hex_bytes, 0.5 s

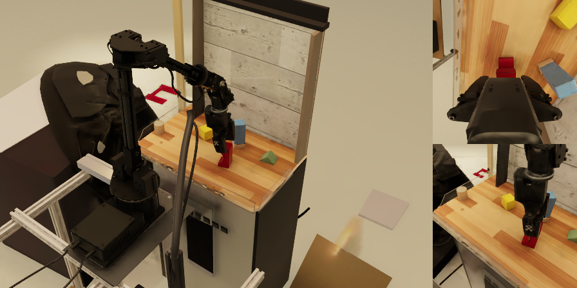R 21 725 915, 14 99 -7, 36 1 93, 46. Camera 798, 0 62 78, 100 0 0

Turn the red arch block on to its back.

83080B8867FB37180415B
